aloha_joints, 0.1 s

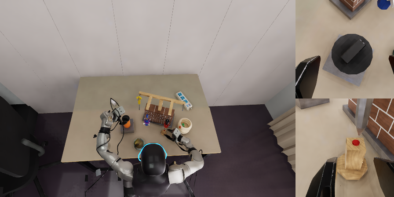R joints -40 -61 67 27 65 -27 40, 329 -128 43, 50 79 -34, 85 -53 1, 43. L joints -86 66 -55 32 -37 39 -74, 366 198 187, 35 -54 -76, -84 -54 1, 81. Camera -128 33 1189, 56 0 -83, 4 -100 3
[-1.500, 1.150, -0.954, 0.561, -0.638, 0.679, -1.290, 0.99, -0.693, -1.063, 1.174, 0.475, 1.136, -0.473, 0.697, 0.53]

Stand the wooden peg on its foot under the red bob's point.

[-1.529, 1.179, -0.966, 0.565, -0.623, 0.688, -1.330, 0.99, -0.673, -1.105, 1.161, 0.452, 1.160, -0.490, 0.721, 0.54]
